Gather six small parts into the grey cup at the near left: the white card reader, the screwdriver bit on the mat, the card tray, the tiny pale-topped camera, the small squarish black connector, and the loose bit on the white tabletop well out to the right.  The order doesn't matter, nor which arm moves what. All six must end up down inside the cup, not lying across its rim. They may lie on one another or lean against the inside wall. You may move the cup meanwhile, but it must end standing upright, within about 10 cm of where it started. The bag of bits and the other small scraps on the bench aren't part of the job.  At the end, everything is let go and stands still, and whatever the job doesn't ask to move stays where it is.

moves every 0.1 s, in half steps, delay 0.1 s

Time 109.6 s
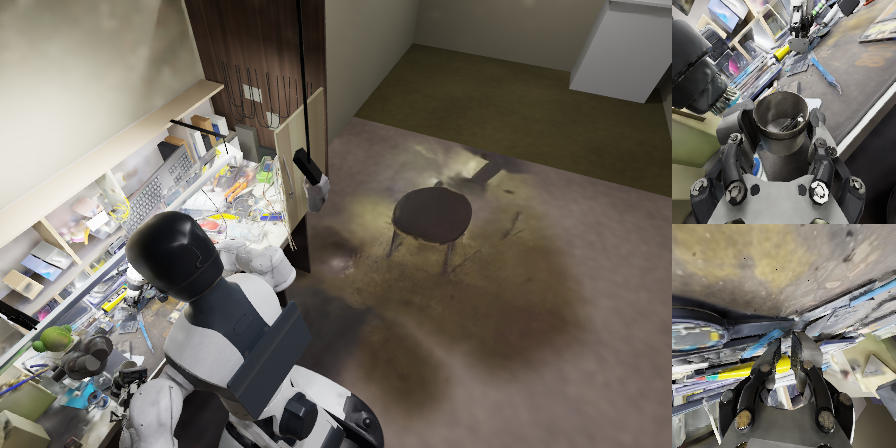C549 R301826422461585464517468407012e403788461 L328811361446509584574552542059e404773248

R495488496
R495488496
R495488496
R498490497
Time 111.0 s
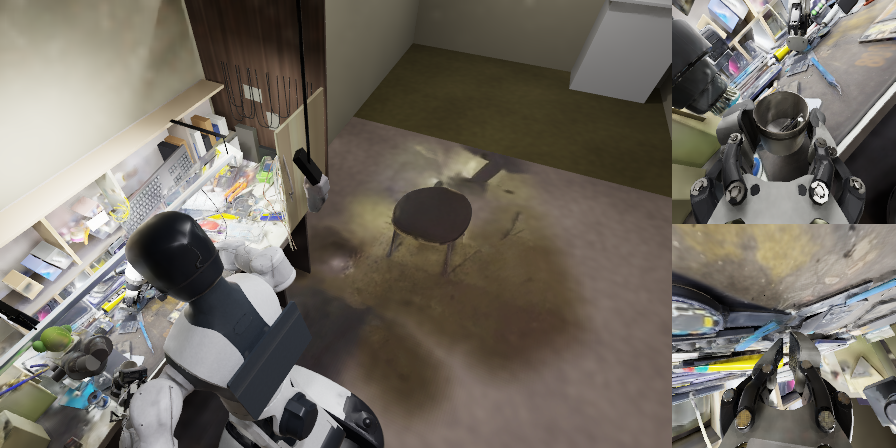C549 R301825420461585464527473407007e402786461 L328811361446509584574552542059e404773248

R502504492516478506500
R503504493513480505500
R502502496512484504500e496482508
R502502499507492503500e497484509
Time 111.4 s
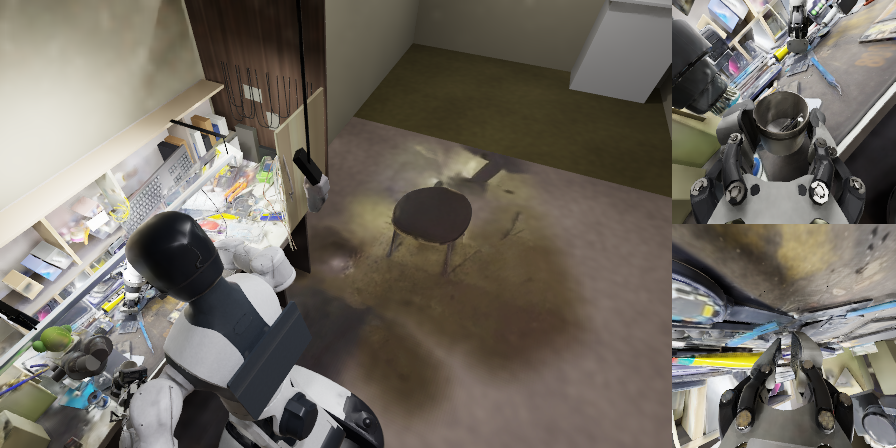C549 R302825419463587467540483410011e401784461 L328811361446509584574552542059e404773248

R501502504
R502504506
hold
hold
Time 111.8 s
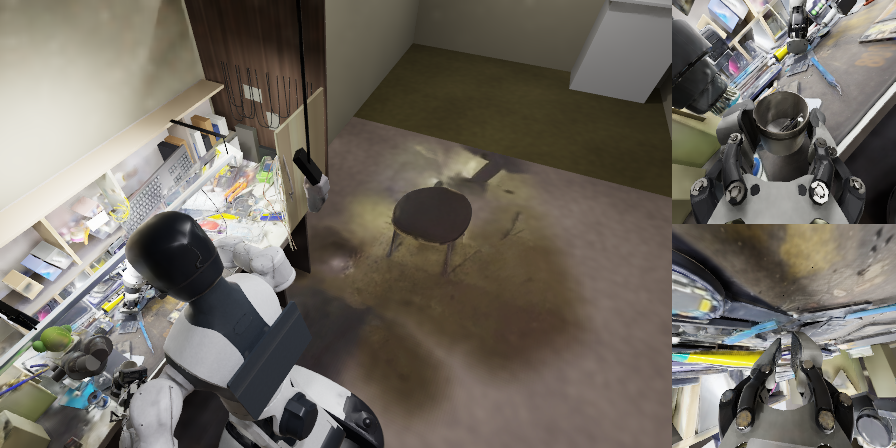C549 R302825419463587468543485411011e401783462 L328811361446509584574552542059e404773248

hold
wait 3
R499502503503500498500
R499504503
R500506500505500497500
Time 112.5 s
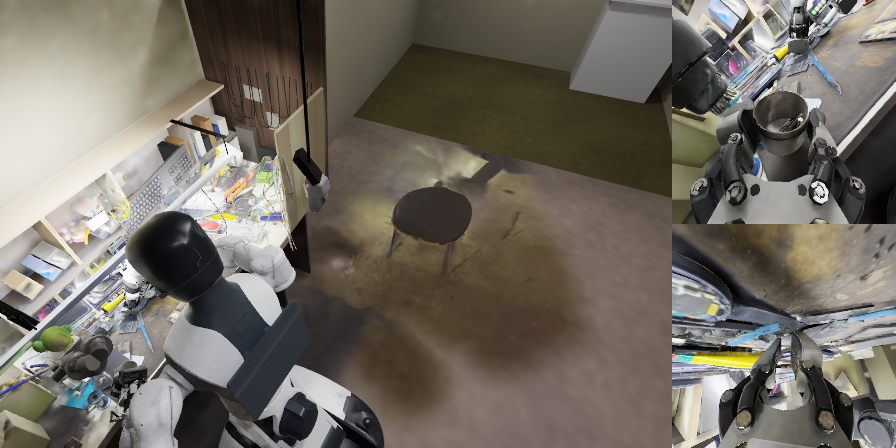C549 R302826420463588469542486411011e401782462 L328811361446509584574552542059e404773248

R499508498506500494500
R499506498504500495500
R499506498
R500506500
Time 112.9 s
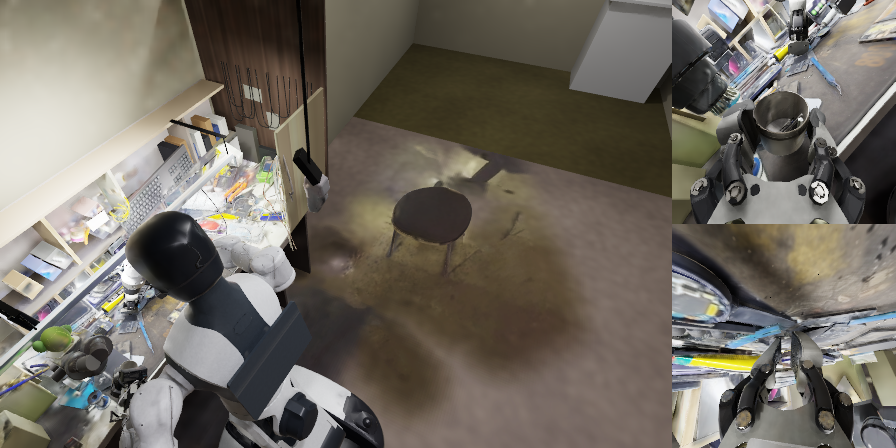C549 R302827420466589471542487410011e399781461 L328811361446509584574552542059e404773248

Re497490502
Re497490502
R502502503
R501502504
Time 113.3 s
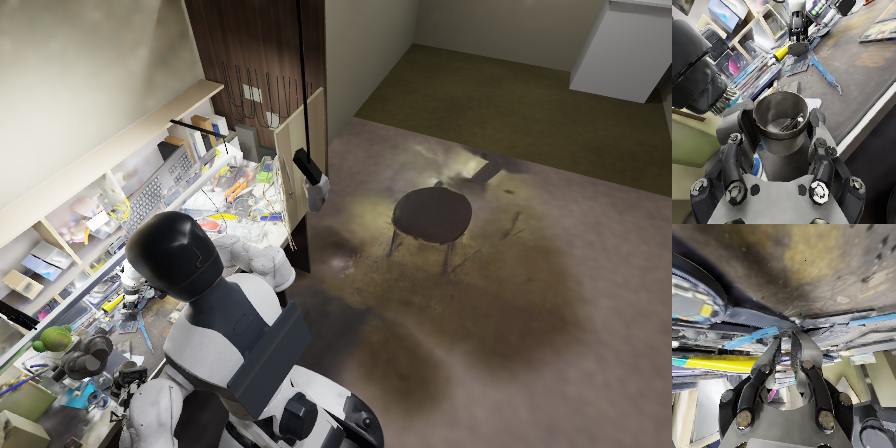C549 R302827419466589471543487410011e399781462 L328811361446509584574552542059e404773248

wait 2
R501502504503504498500
R502502506504510499500
R501502504504516499500
R501502504504520499500
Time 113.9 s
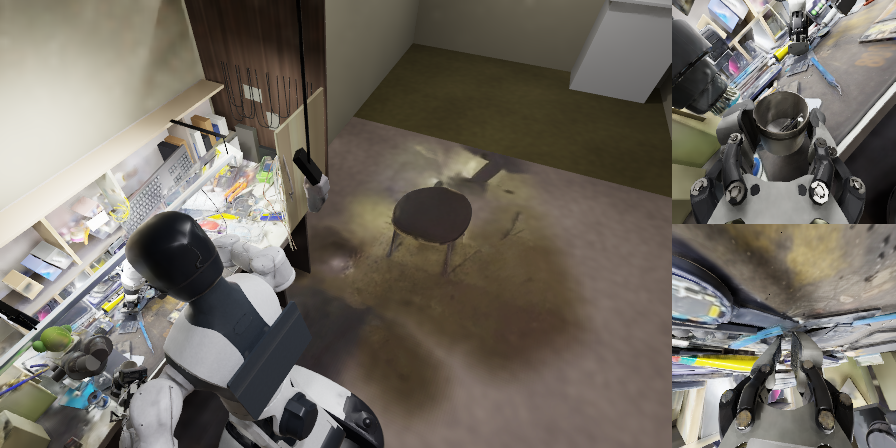C549 R301827420465590474537488408011e399780462 L328811361446509584574552542059e404773248

R499502506503522498500
R499502506503524498500
R500502500503514498500e497490502
R502502496e498490504
